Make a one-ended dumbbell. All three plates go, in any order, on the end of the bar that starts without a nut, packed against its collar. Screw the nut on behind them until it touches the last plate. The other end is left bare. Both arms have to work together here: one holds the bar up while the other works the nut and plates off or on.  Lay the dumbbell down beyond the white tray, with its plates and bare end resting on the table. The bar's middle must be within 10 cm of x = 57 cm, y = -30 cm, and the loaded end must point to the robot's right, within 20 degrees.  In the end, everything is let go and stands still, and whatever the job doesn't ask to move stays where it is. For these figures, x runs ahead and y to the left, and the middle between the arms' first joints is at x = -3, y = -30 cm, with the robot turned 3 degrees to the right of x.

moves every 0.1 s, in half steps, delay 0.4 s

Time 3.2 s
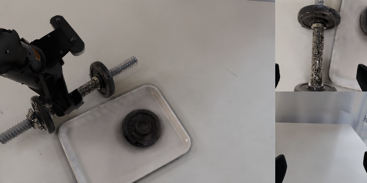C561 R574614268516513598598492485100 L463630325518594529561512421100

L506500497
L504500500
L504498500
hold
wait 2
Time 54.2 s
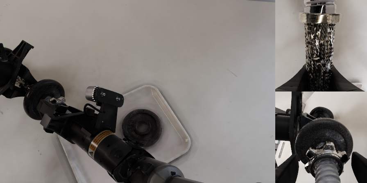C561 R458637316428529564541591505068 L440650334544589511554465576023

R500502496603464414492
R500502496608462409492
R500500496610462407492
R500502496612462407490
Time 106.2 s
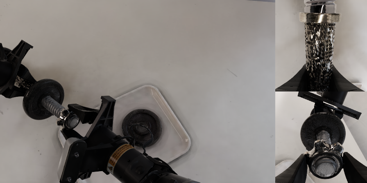C561 R466634309428527564520420557046 L439649334544589511554464576023

R498500498538486465524
R498502498469510526524
R498500498416528572515
R498502498397534586500
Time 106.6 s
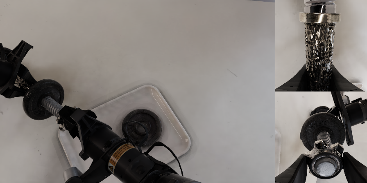C561 R466633309427527563464407498046 L439650334543589511554464576023

R498502498392534591500
R498502498392534593500
R500504498390536593500
R500504498392536591500
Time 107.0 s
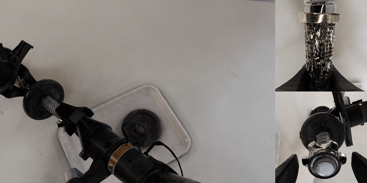C561 R466633309427527563488404526068 L439650334543589511554464576023

R500504498392534591500
R498504498392534593500
R498504496392534593500
R498504498392534593500
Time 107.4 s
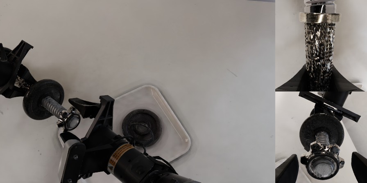C561 R466633309428526564543444571068 L439650334543589511554464576023

R498504496394534591500
R498504496394534591500
R498506496394534591500
R498504496394534591500
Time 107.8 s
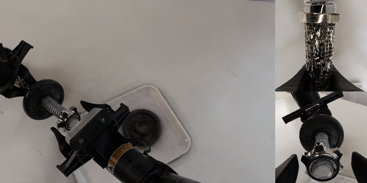C561 R466633309428527564570521569068 L439650334543589511554464576023

R498504498394536591500
R498504498394536591500
R498502498463512532468
R500502498533488472468
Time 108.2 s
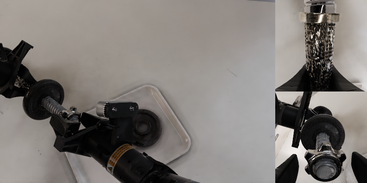C561 R466634309428527564551583521068 L439650334543589511554464576023

R500500498584470428482
R500500498603464412492
R500500498608462407492
R500500498610462405492
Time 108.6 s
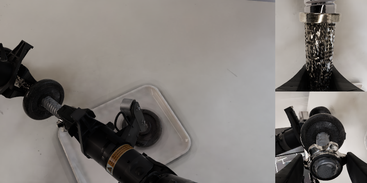C561 R466634309428528564528595489046 L439650334543589511554464576023

R500500498610462405490
R500500498610462405490
R500500498610462405490
R500502498610462405490
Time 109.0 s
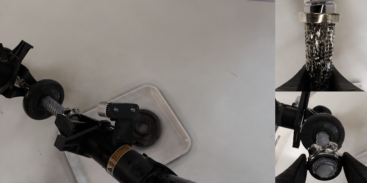C561 R466634309428527564565560547046 L439650334543589511554464576023

R500502498610462405490
R500500498610462403490
R500500498610462403490
R500502498610462403490
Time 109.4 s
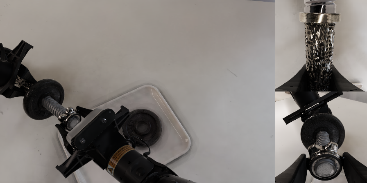C561 R466634309428527564563486577046 L439650334543589511554464576023

R500502498610462403490
R500502498608462403490
R500504498608462403490
R500504498608462403490
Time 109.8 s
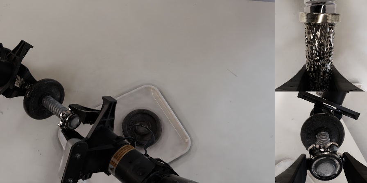C561 R467633309428526564520420556046 L440649334544589511553465577023

R500504498575474433524
R500502500540486463524
R500502500511496489515
hold
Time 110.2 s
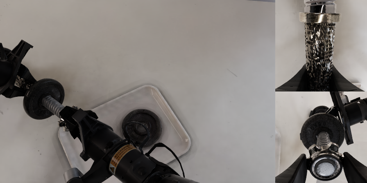C561 R467633308427527563465406499046 L440649334544589511553464577023

hold
hold
hold
hold
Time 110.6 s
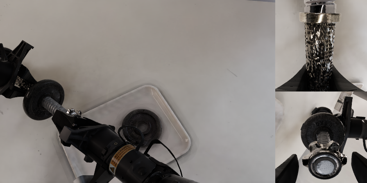C561 R467633308427527563451415480068 L440650334543590511555465576023

hold
hold
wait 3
R500498500465512530500
R500498500430524560500
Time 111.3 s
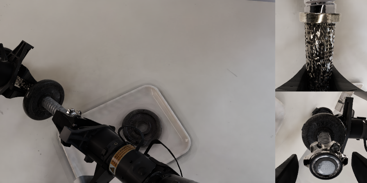C561 R467634308427528563451415481068 L440650334543590511555465576023

R500500500405532583500
R498498500396536590500
R498498500394536593500
R500500500394536593500
R500502498394536593500
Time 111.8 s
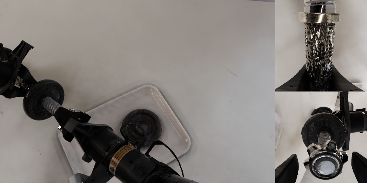C561 R467634308427528563474404512068 L440650334543590511555465576023

R500502498394534593500
R498502496394534593500
R498502496394534593500
R498502496394534593500
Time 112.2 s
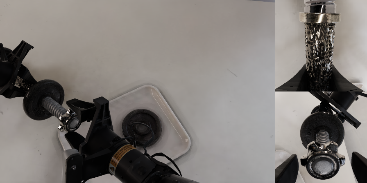C561 R467634309428527564530429564068 L440650334543590511555465576023

R498502496394534593500
R497502494394534593500
R497500494396536592500
R495500494396536592500
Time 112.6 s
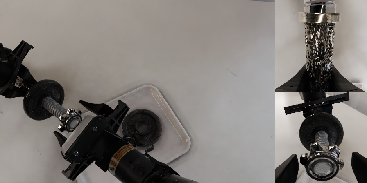C561 R467634309429528564567501574068 L440650334543589511555465576023

R498498496396536592500
R500498498396536594500
R500498500396536594500
R500496500396538594500
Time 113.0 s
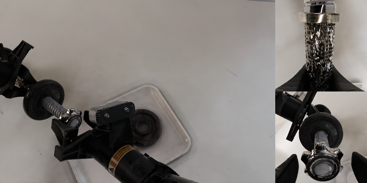C561 R467634308429529564561571536068 L440650334543589511555465576023

R500498500396538592500
R500498500465512532468
R500498498535488474468
R500498498585470430482
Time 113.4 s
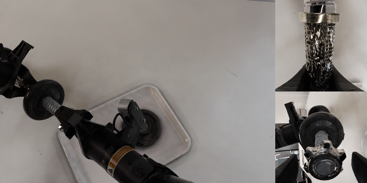C561 R466634308428529563515595473068 L440650334543589511555465576023

R500498498603464414492
R500498498610462407492
R500498498612460407492
R502500496612460405490
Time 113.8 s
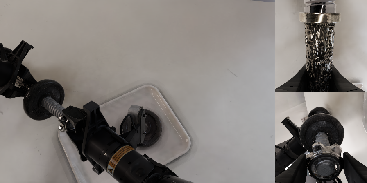C561 R466634308429529564512595471046 L440650334544589511554464576023

R500500496610460407490
R500500496610460407490
R500500496612460405490
R500500496612460405490
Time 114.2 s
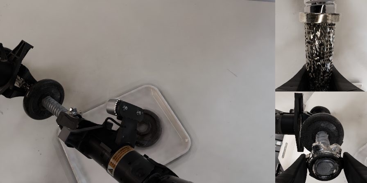C561 R467634308429528564559574532046 L439650334544589511554464576023

R500500496614460403490
R502502496612460403490
R502502496612460403490
R502502496610460405490
